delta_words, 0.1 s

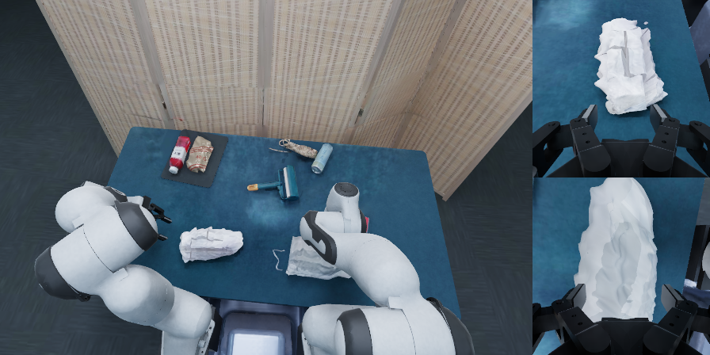R 245 1104 385, 0 98 -18, -3 -18 -98, 85. L -359 1120 454, 64 77 -7, -6 -5 -100, 60. Camera 1253, 2 85 52, 100 -2 0

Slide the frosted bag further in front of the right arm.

done
